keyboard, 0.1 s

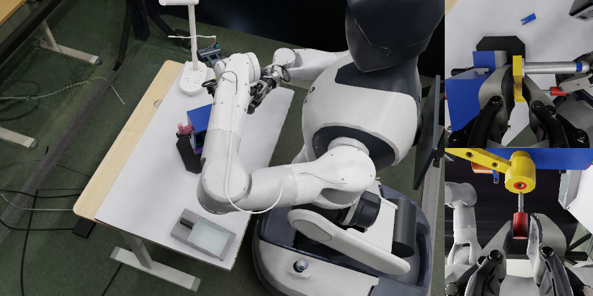R 73 1018 812, -61 1 -79, -3 100 4, 15. L -13 928 811, -21 85 49, 92 1 39, 7. Camera 1244, 0 84 54, 100 0 0

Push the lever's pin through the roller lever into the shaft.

R> a2 s1 x15 L> x7
